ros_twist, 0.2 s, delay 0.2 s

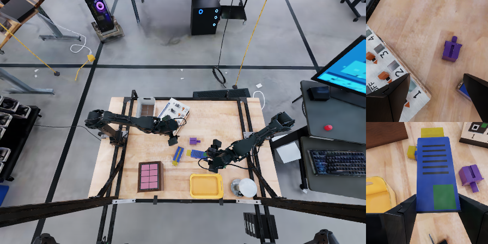R -121 -119 156, 12 60 -79, 98 -20 1, 44. L 31 58 167, 22 -56 -80, -95 -31 -5, 64. Camera -296 20 1054, 40 0 -91, 1 -100 0

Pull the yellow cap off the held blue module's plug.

right_twist: {linear: {x: 0.000, y: 0.000, z: 0.000}, angular: {x: 0.00, y: 0.00, z: 0.00}}
right_gripper: {position: 0.030}
left_twist: {linear: {x: -0.156, y: -0.028, z: 0.025}, angular: {x: -0.20, y: 0.01, z: -0.67}}
left_gripper: {position: 0.064}
